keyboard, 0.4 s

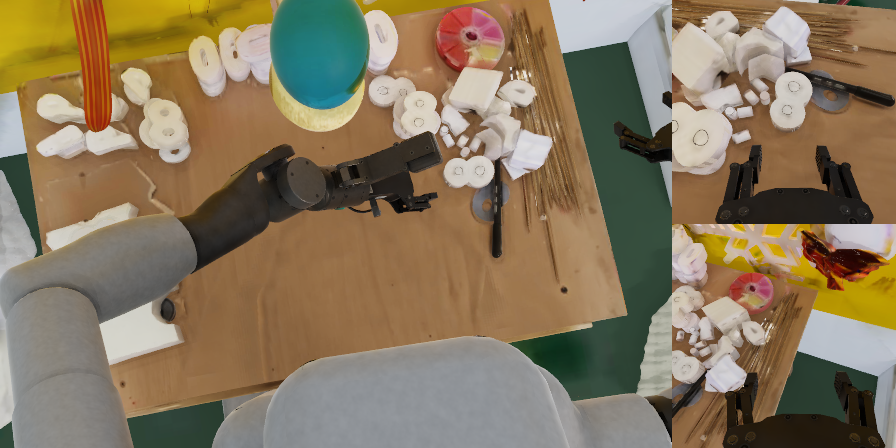R 410 1085 317, -44 58 68, 85 3 52, 72. L 125 1194 256, 71 68 21, 28 1 -96, 52. Camera 1248, 0 99 16, 100 0 0

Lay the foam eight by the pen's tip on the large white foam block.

L> d12 f1 w4 x1
